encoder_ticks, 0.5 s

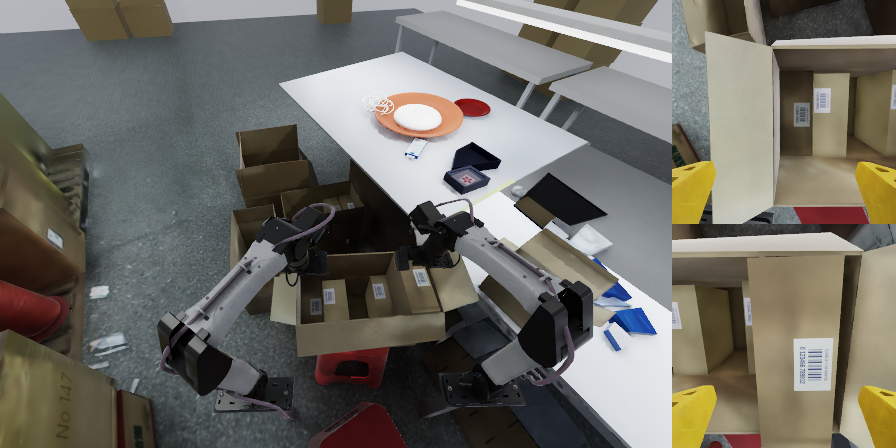R joints 26 92 82 -68 1 22, 300 -168 164, 20 8 -98, 7 -100 -7, 93. L joints -34 86 88 -79 -14 -35, 270 176 217, 31 8 -95, 7 -100 -6, 93. Camera -111 65 869, 63 1 -77, -2 -100 -3
2339,3090,2979,1276,2059,2300,93,1664,3030,3044,1154,1894,1646,93

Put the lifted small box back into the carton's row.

2338,3082,2916,1316,2063,2299,94,1664,3030,3044,1154,1894,1646,94
